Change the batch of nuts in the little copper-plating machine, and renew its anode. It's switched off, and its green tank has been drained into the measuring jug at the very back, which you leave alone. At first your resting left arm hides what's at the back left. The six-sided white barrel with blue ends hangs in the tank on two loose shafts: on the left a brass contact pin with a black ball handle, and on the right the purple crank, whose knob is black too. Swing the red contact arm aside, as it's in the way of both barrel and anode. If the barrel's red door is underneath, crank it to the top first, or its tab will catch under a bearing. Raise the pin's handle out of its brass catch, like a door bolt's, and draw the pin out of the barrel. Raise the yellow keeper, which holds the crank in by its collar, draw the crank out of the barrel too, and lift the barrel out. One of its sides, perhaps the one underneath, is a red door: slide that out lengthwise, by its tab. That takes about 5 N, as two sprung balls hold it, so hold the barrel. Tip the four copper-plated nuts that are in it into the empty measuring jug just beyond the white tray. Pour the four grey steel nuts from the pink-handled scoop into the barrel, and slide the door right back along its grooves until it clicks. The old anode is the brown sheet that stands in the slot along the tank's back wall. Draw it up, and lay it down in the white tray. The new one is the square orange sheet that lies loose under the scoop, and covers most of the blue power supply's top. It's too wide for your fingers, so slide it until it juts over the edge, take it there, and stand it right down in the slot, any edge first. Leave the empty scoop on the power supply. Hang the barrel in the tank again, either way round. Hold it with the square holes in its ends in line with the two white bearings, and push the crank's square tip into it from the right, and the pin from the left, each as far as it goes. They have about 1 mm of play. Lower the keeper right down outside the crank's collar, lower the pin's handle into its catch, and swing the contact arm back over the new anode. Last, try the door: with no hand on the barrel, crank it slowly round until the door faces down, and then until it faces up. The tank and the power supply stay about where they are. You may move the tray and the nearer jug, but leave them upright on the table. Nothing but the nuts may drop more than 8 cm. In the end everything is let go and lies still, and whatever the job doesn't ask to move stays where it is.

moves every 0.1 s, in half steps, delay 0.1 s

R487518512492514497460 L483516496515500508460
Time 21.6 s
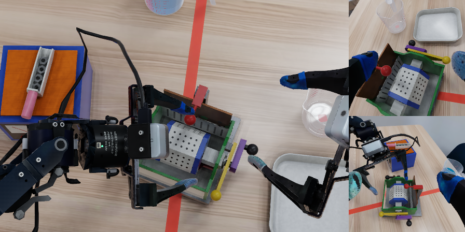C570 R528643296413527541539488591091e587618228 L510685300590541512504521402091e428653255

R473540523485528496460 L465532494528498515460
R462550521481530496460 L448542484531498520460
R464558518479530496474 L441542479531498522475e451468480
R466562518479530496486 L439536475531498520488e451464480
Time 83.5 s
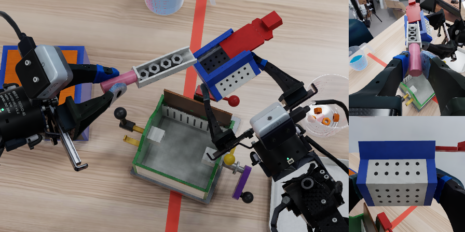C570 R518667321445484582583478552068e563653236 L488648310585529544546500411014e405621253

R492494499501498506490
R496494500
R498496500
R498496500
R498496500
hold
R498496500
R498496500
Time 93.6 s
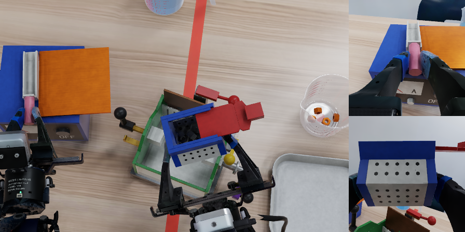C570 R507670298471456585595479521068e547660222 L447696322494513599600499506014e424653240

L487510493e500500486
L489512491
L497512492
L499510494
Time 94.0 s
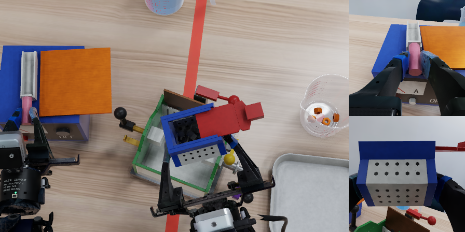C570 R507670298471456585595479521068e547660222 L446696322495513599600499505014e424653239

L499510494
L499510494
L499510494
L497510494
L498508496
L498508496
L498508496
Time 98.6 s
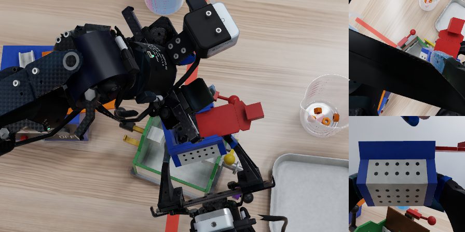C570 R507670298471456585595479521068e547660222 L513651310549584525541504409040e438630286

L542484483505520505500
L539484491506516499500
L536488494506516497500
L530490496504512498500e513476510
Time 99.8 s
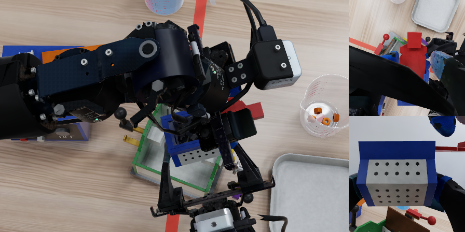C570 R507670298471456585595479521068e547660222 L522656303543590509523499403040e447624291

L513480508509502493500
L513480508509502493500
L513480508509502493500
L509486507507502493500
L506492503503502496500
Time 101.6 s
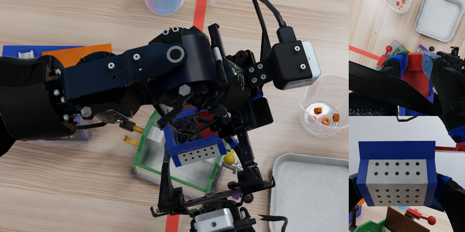C570 R507670298471456585595479521068e547660222 L528659305546588513523502403018e451625292

R508498503 L492506497498500500490
R517496508 L483508496498500502490
R523496509500502500490 L479508496
R525494509 L478508499498498504490
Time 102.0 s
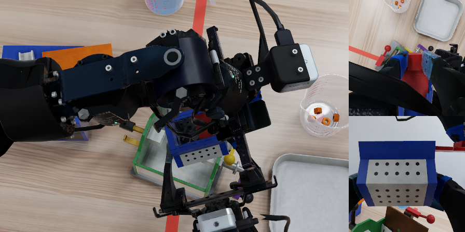C570 R509670299471457585595478521068e548660222 L527659304546588512522502402018e450626291

R521494508500504500490 L478508499
R521494508 L475510497
R523494507 L475510497498498504490
R523492507502504500490 L476510499
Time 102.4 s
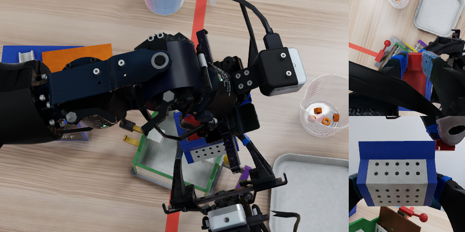C570 R512670299471457586595478521068e549660222 L524660304546588512522502402017e447626291

R519492508 L480510500
R519494508 L482512500497498506490
R519494508502506502490 L482512500497498508490
R515494504500504502490 L488508501499498506490
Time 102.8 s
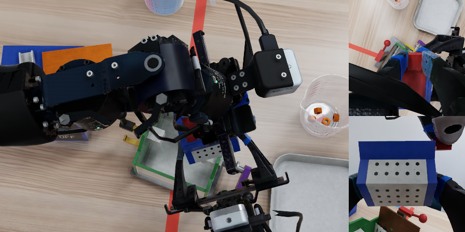C570 R512670299470457585595478522068e550659222 L524660303547587512522502402017e446626291

R508496503 L492504503
R504496500500502502490 L496502502500498504490
R500496498502500504490 L500498504500498502490
R498496498 L502496502500500500490
R498496498
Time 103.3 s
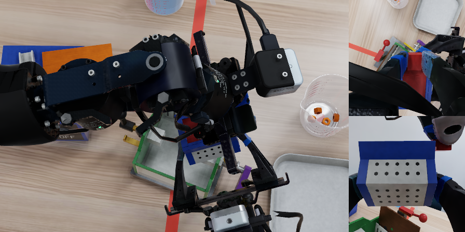C570 R512670299471457585595478522068e550659221 L524660303547588512522501402017e447627291

L498500504
L498500504
L498500504
L498500504
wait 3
R500498500 L498500502500500500540
R500500500500500500490 L498500502500500500540
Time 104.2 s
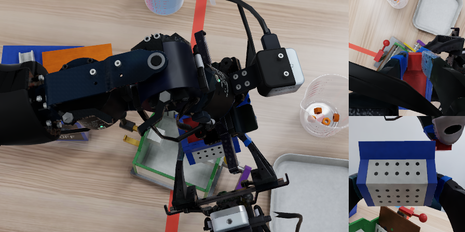C570 R512669299471456585595479521068e550660221 L524660304546588512522501402026e447626291

L500500500500500500536
R500504502 L502500498500500500516
hold
hold
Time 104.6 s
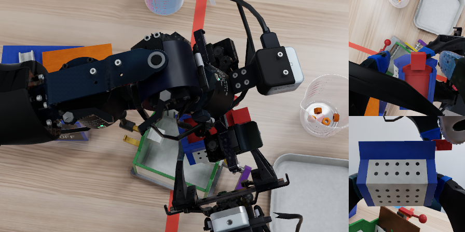C570 R512670299471456585595479521068e550659221 L524660304546588512522502403062e447626291

R510498503 L487504493
R519496506 L477506493
R521494506 L473510495
R515496504 L483510496
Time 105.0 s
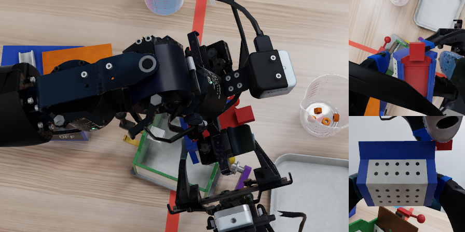C570 R514669299471457585595479521068e551659221 L521660303546588513522503403062e444627290

R510496503 L485508496
R510498503 L485506496
R515498504 L483508496
R513498505 L485508496
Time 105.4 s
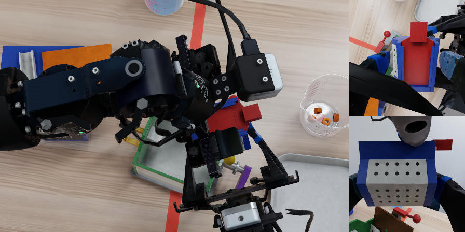C570 R516669300471457585595479521068e552659221 L518661303546588513522502403062e441627289

R513496505 L485508494
R510496503 L487506495
R508498503 L494504497500500500469
R504498502 L498504498500500498469
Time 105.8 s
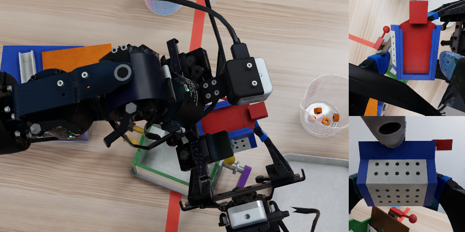C570 R517668300471457585595479521068e553658221 L516662302546588512522502402049e439627288

R504498502 L498502502500500500482
L498502502500500500482
L500502500500500500482
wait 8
R500500500500500500522
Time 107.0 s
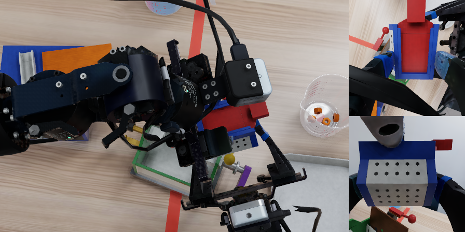C570 R517668300471457585595479522068e553658222 L517662302547588512522502403049e439628288

R500500500500500500522
R500504500500500498517
R496508498 L504496500
R505520473 L504496500
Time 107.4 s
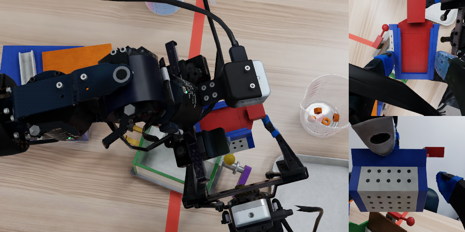C570 R518667301472455585596479521090e553658221 L516663302545588512522502402049e439628288

R512534448
R511536456
R513538456491500493500 L487508506506516501490
R516538446493500489500 L473518511512530503490
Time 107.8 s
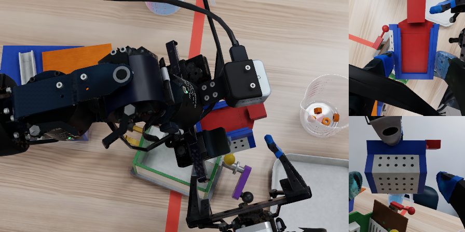C570 R520671293471454584595478522090e554657217 L516663301547588511516504401049e438628287

R515552438485498478500 L462534517515532504490e469516480
R511556442478498468500 L460542515513532505490e471522475
R510552450476496467500 L463554511510530503490
R509546457478494468500 L463562512512532503490
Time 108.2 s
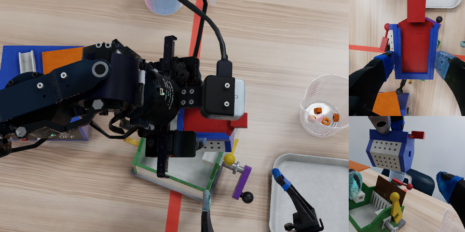C570 R523680283463471588589463525090e559653212 L509670305548587509490516402049e433631284

R508542467480494470460 L463572511511530505490
R505538475483496472460 L465574508509526505490
R502528482485496480460 L474560503506520503490
R502530486483496478473 L486558500502510502490
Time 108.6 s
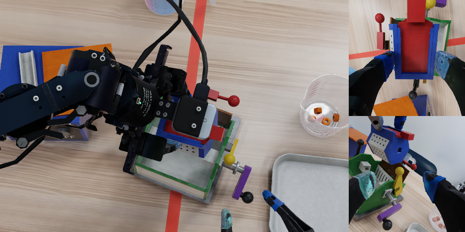C570 R525686279457488589581450532044e564649209 L503683307548587506470523407049e430634281

R505536487480496470486e510484487 L494562499502506500490
R505538493480494468500e510484487 L498542496
R512536501482498470500 L503518490
R512538503482496468500 L509500493
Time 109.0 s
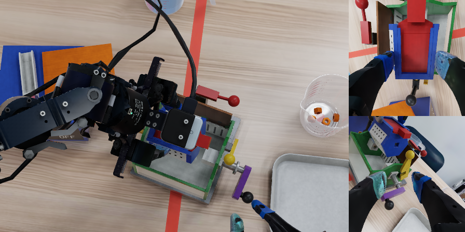C570 R526693279454509588567439541031e567646209 L500692307547588505467523408049e430636279

R508540503480496468500 L506498499
R508542503478496468500 L506498499
R509540505480496470500 L506498499
R509538505483496472500 L504498500
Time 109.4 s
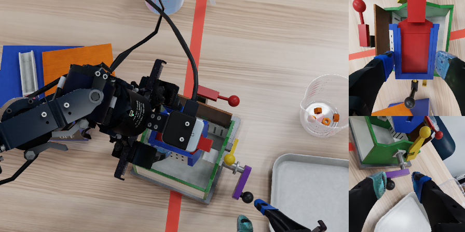C570 R528701280458532585551432552031e569644210 L501691307548588505467523409049e430637279

R508532503485496476500
R506526501490496481500
R502516500495498489500e496504498 Le501492506
R502516498493500491500 Le501492506
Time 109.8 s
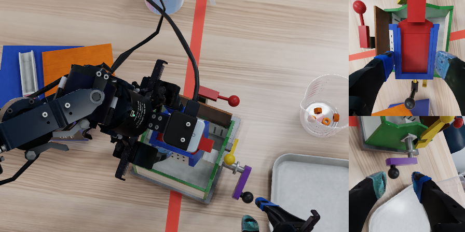C570 R530705281461544581540429558031e570644212 L501691307548588506467524409049e430636279

R506518499493502491500
R502518498493500491500
R502518498493500489500
R502518500493498489500
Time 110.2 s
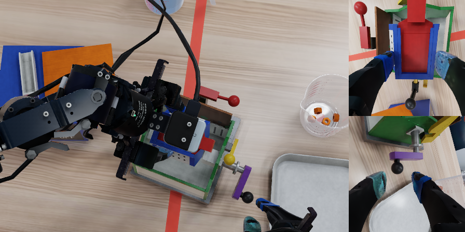C570 R531708281465551579535429561031e570644212 L501691307548588505467524409049e430636279

R500516498493498491500
R498510498495500495500
R496506498
R496502498
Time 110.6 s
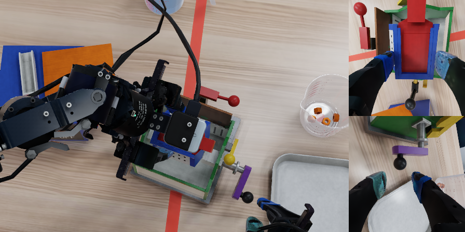C570 R531710282467554577532429563031e570645213 L502691306548588505467524409049e430636280

R498504496
R498504496
R498504496
R498504496
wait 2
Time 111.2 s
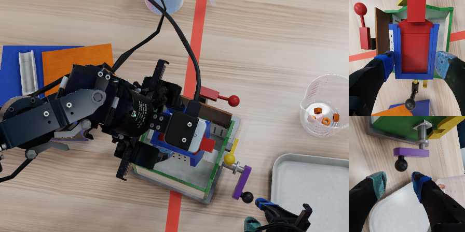C570 R531710281467554577532430563031e570645213 L502691306548588505467524409049e430636280

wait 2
L502508502
L502514502502498500490
L491514507
L485508506
L488514503501498508490
